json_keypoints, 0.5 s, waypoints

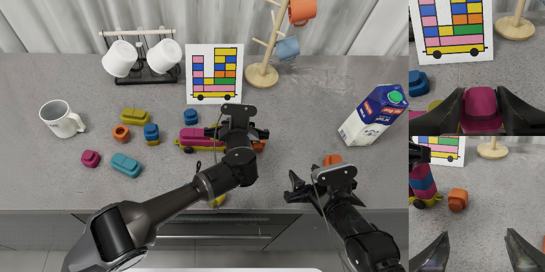R 263 -244 135, 88 17 -44, 20 -98 2, 59. L 414 -86 130, 87 -3 -50, -4 -100 0, 29. Camera -3 5 697, 55 -1 -84, 0 -100 1
{"right": {"points": [157.7, -264.1, 187.9, 255.4, -205.0, 133.8, 271.1, -282.9, 135.3]}, "left": {"points": [309.8, -81.7, 189.9, 413.0, -109.9, 130.3, 414.8, -61.2, 130.4]}}

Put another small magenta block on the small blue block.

{"right": {"points": [174.6, -255.6, 203.1, 271.1, -200.9, 146.5, 285.5, -266.2, 147.4]}, "left": {"points": [298.4, -79.2, 214.1, 401.1, -115.1, 154.1, 403.5, -50.5, 154.4]}}
